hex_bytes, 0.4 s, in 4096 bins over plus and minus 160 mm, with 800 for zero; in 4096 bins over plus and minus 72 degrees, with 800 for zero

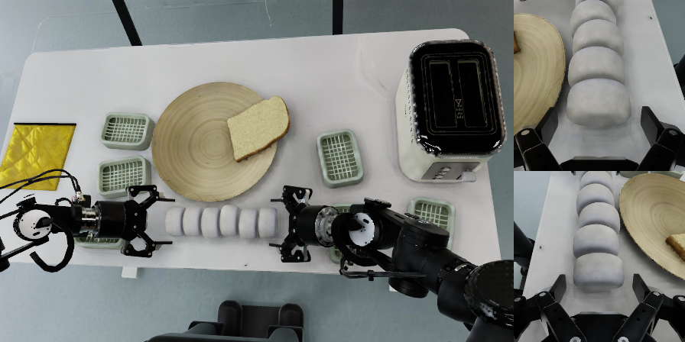R -91 829 168, -69 69 20, 7 -21 97, 87. L -311 828 177, 72 69 9, -8 21 -97, 87. Camera 863, -14 94 32, 99 15 0

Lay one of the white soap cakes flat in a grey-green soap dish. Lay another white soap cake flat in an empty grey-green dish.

80B8087F97F87FC8096098097F77FC80A7FF7FB603
